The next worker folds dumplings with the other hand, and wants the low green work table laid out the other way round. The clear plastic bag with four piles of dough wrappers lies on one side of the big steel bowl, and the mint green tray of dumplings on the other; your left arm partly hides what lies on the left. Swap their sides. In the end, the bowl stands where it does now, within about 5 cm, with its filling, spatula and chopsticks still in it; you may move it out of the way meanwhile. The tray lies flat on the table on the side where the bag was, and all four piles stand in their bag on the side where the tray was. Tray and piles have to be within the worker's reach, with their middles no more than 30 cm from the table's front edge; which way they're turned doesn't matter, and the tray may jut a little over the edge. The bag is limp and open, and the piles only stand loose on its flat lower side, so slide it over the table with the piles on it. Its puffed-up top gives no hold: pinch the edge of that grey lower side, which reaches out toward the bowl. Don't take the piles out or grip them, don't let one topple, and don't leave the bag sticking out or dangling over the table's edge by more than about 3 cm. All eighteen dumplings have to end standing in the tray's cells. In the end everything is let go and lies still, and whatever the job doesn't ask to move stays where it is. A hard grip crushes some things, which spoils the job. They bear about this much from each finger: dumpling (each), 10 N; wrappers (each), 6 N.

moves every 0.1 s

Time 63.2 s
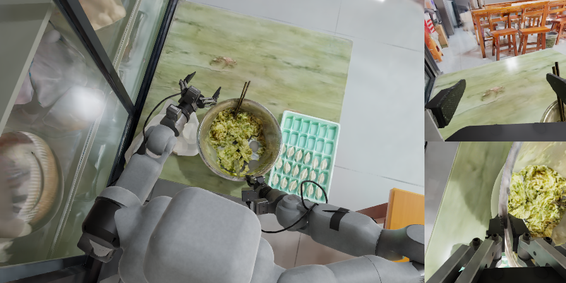C576 R539834301468580551491444583010e632719235 L506801385550528582585501447100e424791243

R502498491501502500491
R502499492
R502499495
R501500499
R500502502
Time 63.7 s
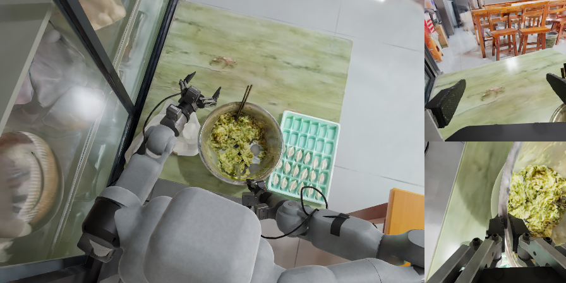C576 R539834298469580551492444583010e633720233 L506801385550528582585501447100e424791243

R500503503
R500504505
R501502505
R503502504
R504502503
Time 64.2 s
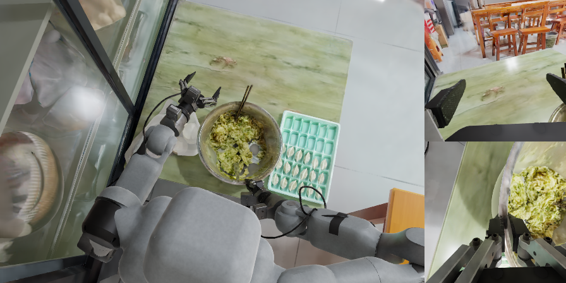C576 R538835298468580551493444583010e632721234 L506801385550528582585501447100e424791243

R504502503
R504502503
R504502503
R504502503
R504502503
R504502503
R504502503
R504502503
R504502503
R504502503
R504501503501501500531
R504501503501501500531
R504500503500501499526
R502499503500501499509
R501498503
